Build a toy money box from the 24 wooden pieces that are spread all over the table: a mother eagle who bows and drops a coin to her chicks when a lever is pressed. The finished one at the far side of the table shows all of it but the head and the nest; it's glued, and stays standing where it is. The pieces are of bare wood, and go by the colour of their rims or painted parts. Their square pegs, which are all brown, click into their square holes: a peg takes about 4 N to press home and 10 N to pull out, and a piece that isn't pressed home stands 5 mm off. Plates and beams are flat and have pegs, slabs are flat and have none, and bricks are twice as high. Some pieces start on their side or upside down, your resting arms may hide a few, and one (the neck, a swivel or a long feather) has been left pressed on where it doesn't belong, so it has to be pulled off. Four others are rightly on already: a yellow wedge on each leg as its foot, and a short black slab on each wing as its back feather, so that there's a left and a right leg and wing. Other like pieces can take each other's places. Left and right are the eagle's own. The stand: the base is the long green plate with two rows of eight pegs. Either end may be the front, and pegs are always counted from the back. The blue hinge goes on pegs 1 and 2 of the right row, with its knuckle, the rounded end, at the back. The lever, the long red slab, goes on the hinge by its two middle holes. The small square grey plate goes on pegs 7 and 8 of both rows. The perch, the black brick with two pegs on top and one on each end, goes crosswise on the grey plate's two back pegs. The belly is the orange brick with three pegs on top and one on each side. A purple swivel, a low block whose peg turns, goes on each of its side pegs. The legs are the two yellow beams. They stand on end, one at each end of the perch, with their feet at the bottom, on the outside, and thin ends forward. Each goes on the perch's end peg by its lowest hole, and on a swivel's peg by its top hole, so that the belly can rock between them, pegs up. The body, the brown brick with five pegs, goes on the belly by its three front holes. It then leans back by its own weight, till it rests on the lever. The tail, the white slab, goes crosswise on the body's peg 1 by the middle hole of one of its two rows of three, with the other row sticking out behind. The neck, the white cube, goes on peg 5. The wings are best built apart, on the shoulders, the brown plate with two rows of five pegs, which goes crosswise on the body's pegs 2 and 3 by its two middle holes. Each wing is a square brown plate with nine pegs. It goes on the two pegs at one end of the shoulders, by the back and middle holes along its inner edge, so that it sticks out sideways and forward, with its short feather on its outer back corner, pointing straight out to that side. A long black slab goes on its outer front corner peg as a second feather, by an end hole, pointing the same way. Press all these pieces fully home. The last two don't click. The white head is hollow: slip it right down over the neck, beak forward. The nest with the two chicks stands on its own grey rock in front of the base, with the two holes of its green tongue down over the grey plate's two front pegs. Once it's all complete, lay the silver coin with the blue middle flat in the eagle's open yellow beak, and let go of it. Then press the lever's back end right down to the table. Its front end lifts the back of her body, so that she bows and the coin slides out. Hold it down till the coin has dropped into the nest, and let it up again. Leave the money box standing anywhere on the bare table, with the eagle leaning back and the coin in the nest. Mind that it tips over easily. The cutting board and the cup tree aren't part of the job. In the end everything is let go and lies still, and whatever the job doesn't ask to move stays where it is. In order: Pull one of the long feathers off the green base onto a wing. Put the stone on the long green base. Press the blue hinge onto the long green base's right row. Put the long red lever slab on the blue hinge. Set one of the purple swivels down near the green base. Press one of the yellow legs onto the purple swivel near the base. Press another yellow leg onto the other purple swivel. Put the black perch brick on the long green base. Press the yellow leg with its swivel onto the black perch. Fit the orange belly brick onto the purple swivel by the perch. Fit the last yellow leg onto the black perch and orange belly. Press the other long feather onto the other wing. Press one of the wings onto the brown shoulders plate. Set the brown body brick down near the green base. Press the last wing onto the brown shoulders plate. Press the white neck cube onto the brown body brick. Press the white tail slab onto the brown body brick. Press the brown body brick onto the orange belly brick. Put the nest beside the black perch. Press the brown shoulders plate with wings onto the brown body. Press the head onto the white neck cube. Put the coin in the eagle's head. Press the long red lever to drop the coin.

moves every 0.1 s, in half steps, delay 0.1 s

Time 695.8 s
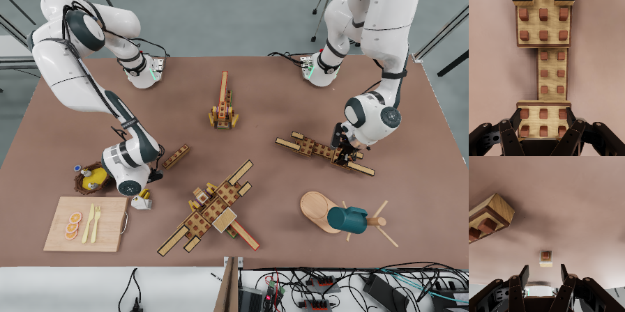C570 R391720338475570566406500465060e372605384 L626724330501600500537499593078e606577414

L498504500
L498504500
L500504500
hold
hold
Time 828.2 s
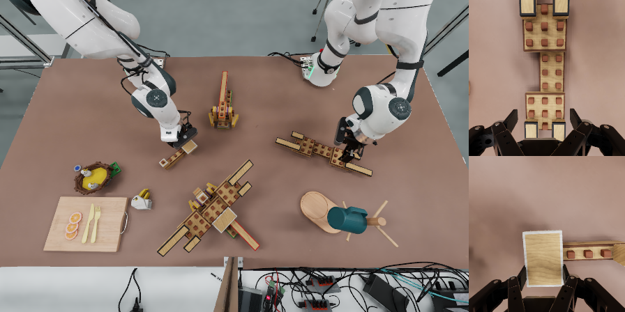C570 R435723350500600500428500431064e371577409 L625713331501600499537500593089e614571421

R500508502
R498510504
R500510504
R500508504
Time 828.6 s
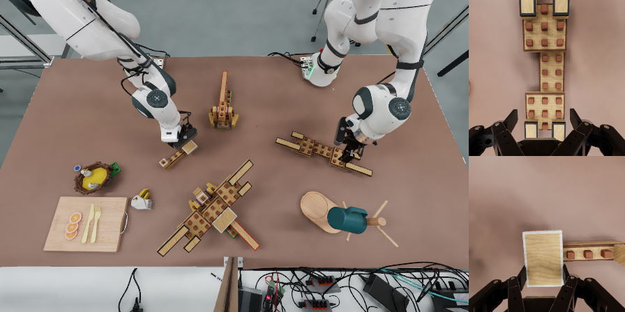C570 R435724350500600500428500431064e371578408 L625713331501600499537500593089e614571421

R500504502
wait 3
R498504500
R498508498
R498510500502500500490
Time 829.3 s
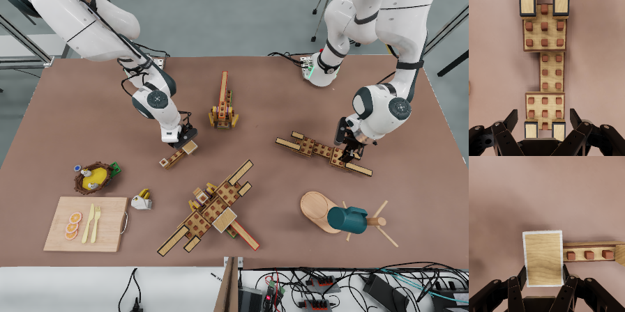C570 R435724351500600500428500431064e371578408 L625713331501600499537500593089e614571421

R496514502504500500490
R496516504506500500490
R496518506510500501490
R494520508510500503490
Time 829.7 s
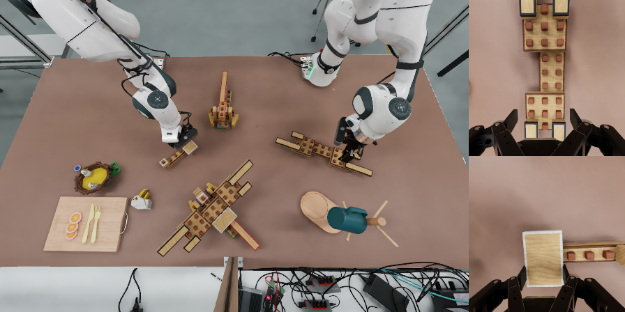C570 R435725351500600500428500431064e371578407 L625713331501600499537500593089e614571421

R493520510512500503490
R494516508510500503490
R494514508510500501490
R494514508510500501490
